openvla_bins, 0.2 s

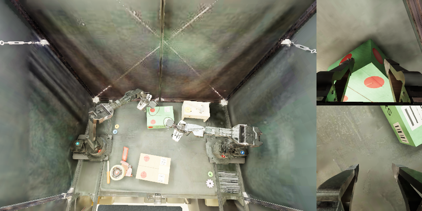R 122 207 1037, -28 31 91, 46 -78 41, 53. L -94 23 1165, 19 56 81, 56 -74 37, 54. Camera 1137, 1 -44 -90

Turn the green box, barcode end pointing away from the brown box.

134 110 141 125 137 131 255 128 128 128 128 128 128 255
